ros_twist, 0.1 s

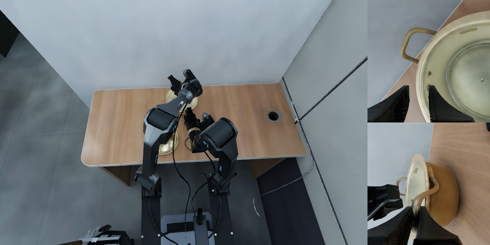R 330 -28 88, 94 12 -32, -30 -10 -95, 11. L 451 36 110, 53 40 -75, -49 -58 -65, 25. Camera -171 11 931, 47 -1 -88, -4 -100 -1

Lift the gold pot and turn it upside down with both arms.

right_twist: {linear: {x: -0.002, y: 0.000, z: 0.005}, angular: {x: 0.00, y: 0.00, z: 0.00}}
right_gripper: {position: 0.000}
left_twist: {linear: {x: 0.085, y: -0.075, z: -0.031}, angular: {x: 0.80, y: -0.12, z: -0.40}}
left_gripper: {position: 0.024}
